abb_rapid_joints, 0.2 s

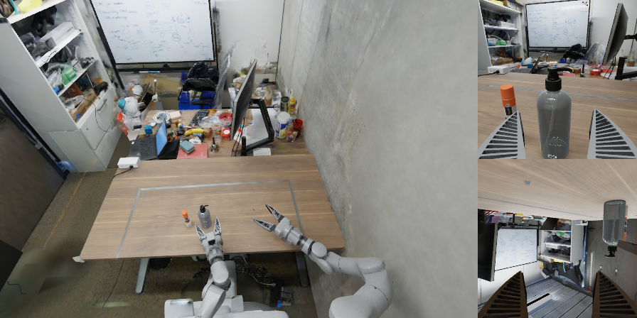R joints 9 -57 -121 -81 -109 -57 -5, 597 -95 171, 70 72 -1, -72 70 -2, 101. L joints 67 14 24 -117 -15 16 45, 574 202 138, 94 25 -24, 26 -96 1, 101. Camera -41 43 1286, 68 -2 -73, -5 -100 -2
T_ROB_R: MoveAbsJ [9.1,-56.6,-121.4,-81.3,-109.2,-57.2,-4.8], vmax, fine, tool0;
T_ROB_R: g_MoveTo 101.2;
T_ROB_L: MoveAbsJ [67.3,13.5,23.7,-117.2,-15.2,15.6,44.6], vmax, fine, tool0;
T_ROB_L: g_MoveTo 100.8;

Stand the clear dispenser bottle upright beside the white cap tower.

Stop;
